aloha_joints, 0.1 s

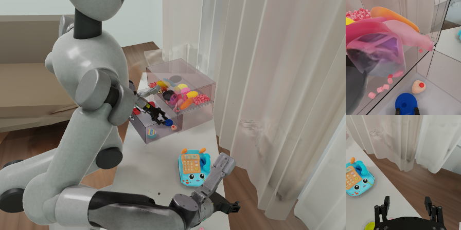R joints -41 15 62 -118 11 26 71, 255 -440 255, 76 30 -57, 37 -93 1, 69. L joints 20 42 19 -94 -17 7 -17, 341 217 29, 62 -47 -63, -64 -76 -7, 28. Camera -72 -763 902, 34 71 -62, 91 -42 1
[0.350, 0.735, 0.330, -1.642, -0.295, 0.120, -0.293, 0.41, -0.724, 0.269, 1.074, -2.066, 0.185, 0.457, 1.233, 1.00]

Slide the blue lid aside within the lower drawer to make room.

[0.339, 0.719, 0.334, -1.625, -0.289, 0.102, -0.286, 0.41, -0.724, 0.269, 1.074, -2.066, 0.185, 0.457, 1.233, 1.00]
